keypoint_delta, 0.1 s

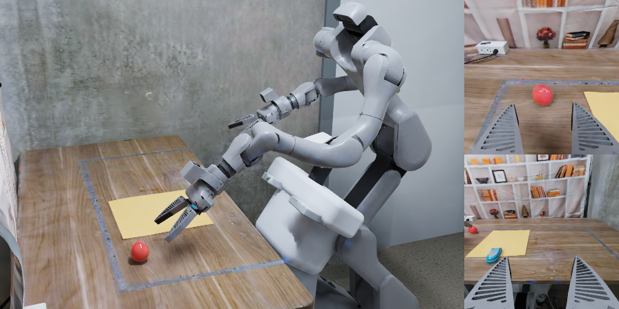R 16 659 2080, -87 37 -31, -33 1 94, 119. L -199 757 1441, -72 64 -28, -37 -1 93, 104. Camera 845, 0 34 94, 100 0 0

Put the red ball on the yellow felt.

R500500500498500504502500496 L495501497498501504501500495
